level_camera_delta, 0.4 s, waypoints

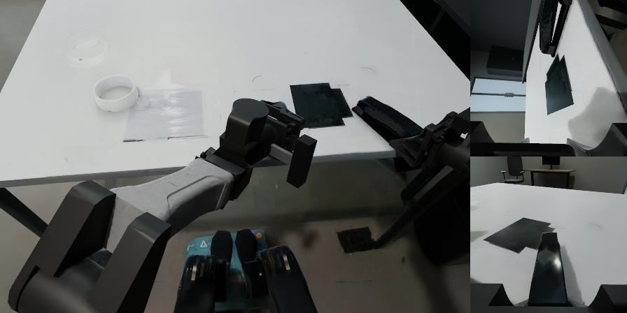R 386 511 426, -50 24 83, 85 0 52, 35. L 107 469 458, 68 26 68, -5 95 -31, 50. Camera 521, 3 80 59, 100 -3 0

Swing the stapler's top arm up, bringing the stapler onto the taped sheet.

R433461502501492500465 L500500500500500500501
